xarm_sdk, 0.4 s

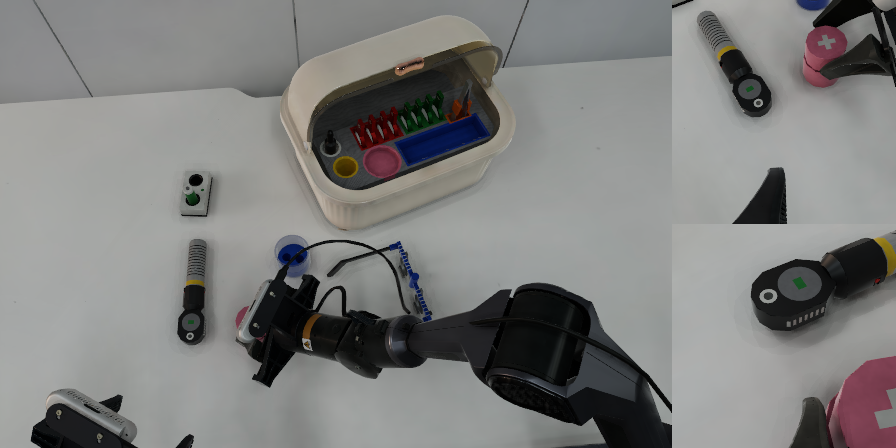R 267 136 53, 38 67 -64, 87 -50 0, 61. L 111 245 210, 59 -38 -71, -54 -84 -1, 89. Camera 9 43 896, 43 -5 -90, -11 -99 0
right.set_servo_cartesian([267.5, 135.7, 52.7, -179.8, -50.1, 60.0])
right.set_gripper_position(520)
left.set_servo_cartesian([111.1, 245.0, 210.4, -179.4, -44.8, -33.3])
left.set_gripper_position(762)

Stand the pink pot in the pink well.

right.set_servo_cartesian([267.2, 139.9, 44.4, -179.7, -45.0, 61.0])
right.set_gripper_position(524)
left.set_servo_cartesian([111.1, 245.0, 210.5, -179.5, -44.8, -33.3])
left.set_gripper_position(771)
